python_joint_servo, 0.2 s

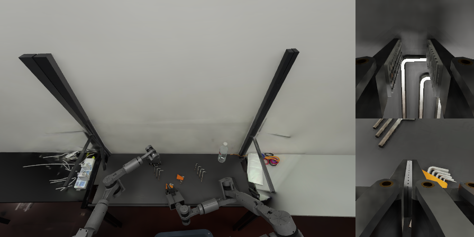R joints -44 107 14 -89 -19 84 96, 411 83 27, 79 33 -52, 27 -94 -18, 0. L joints 16 88 -34 -51 -60 83 -53, 599 178 17, 16 -1 -99, -4 -100 1, 24. Camera -48 1 1213, 70 -2 -72, -6 -100 -3
right.servo_j([-0.764, 1.868, 0.244, -1.553, -0.328, 1.467, 1.670])
right.gripper.move(0.000)
left.servo_j([0.282, 1.533, -0.597, -0.897, -1.041, 1.443, -0.928])
left.gripper.move(0.024)

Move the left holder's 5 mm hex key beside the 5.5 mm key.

right.servo_j([-0.759, 1.866, 0.258, -1.556, -0.293, 1.471, 1.651])
left.servo_j([0.282, 1.533, -0.597, -0.897, -1.041, 1.443, -0.926])
left.gripper.move(0.038)
